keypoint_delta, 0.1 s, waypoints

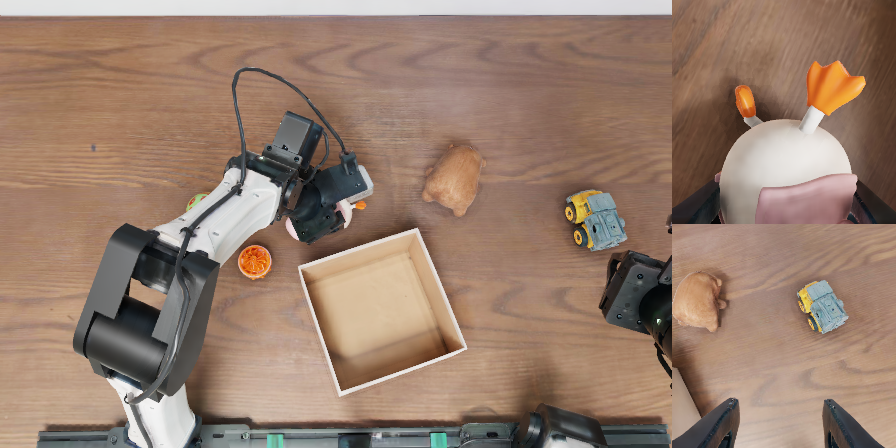R 327 591 159, 12 76 64, 96 7 -27, 42. L -2 844 314, 42 90 13, 41 -6 -91, 48. Camera 879, 1 94 33, 100 -1 0

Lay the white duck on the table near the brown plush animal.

R501500500502500498494500502 L501477505489499554525491473
